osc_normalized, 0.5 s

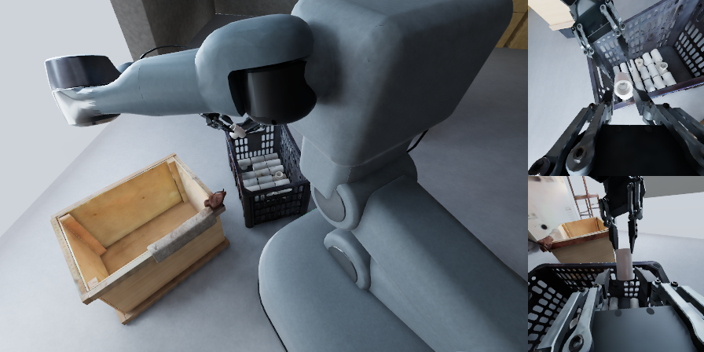R 459 35 265, 13 91 -39, 99 -16 -4, 47. L 475 84 278, -13 -63 -76, -82 50 -27, 32. Camera -273 395 906, 56 -34 -75, -52 -85 -1

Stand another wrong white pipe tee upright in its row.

[0.023, 0.124, -0.047, 0.002, 0.004, 0.009, 0.06, 0.000, 0.000, 0.000, 0.000, 0.000, 0.000, 0.57]
